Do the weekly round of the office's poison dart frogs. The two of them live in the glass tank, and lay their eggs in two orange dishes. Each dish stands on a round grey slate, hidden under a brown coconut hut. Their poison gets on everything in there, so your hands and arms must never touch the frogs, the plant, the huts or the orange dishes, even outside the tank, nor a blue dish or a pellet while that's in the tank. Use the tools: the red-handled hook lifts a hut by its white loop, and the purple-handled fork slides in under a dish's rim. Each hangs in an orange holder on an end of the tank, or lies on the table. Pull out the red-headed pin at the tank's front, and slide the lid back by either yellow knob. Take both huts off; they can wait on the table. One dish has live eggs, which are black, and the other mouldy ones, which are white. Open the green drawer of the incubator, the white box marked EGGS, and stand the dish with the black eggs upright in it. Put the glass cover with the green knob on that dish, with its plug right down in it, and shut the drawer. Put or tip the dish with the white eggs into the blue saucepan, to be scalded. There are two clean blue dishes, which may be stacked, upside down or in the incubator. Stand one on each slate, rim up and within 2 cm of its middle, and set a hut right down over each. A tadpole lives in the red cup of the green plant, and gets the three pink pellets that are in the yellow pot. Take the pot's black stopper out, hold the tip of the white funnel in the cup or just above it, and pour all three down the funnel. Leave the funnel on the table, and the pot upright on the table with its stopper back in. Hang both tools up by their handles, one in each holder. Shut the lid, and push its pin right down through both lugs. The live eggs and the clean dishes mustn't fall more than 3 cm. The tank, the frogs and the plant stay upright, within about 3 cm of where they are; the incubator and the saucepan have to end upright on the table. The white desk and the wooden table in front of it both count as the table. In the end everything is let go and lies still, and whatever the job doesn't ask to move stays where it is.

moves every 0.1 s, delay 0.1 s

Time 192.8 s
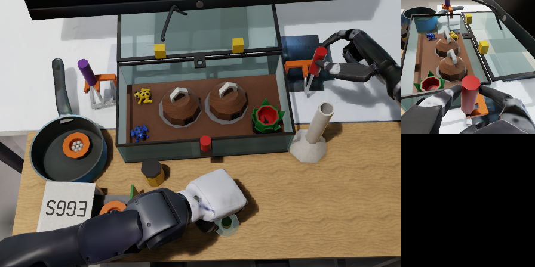C567 R552678364412544518517494598020e604650272 L507709294511598486582499558040e425680268

R498498507 Le505508495
R498498502 L500507500e506513490
L501515498
R500506500 L501520497
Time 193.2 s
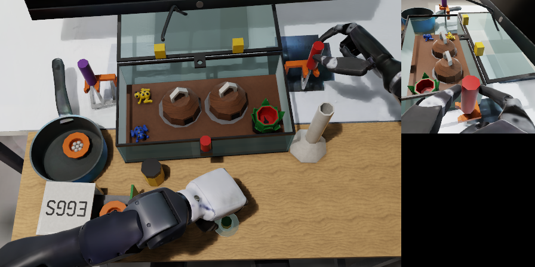C567 R551678366412544518517493598020e601650274 L507710295511598486582499558040e426682266

R501513499 L501519498
R500511499 L500513497e505511490
R500507499 L500506498e505508493
R500502500499501500529 L500501499499500501460
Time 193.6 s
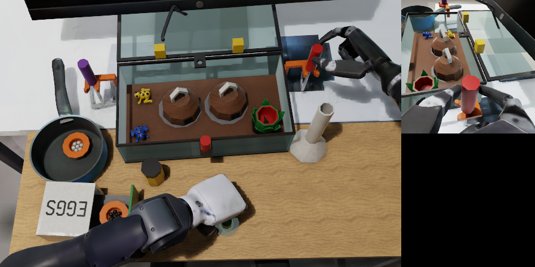C567 R551680366412544518517493598020e600651274 L508716294511598486582499558040e426686263

R500501500499501500529 L499500501500500501460
R501501500499500500519 L500499501501500500486
R501500500500500500506 L499499501500500500486
L500499501500500500486
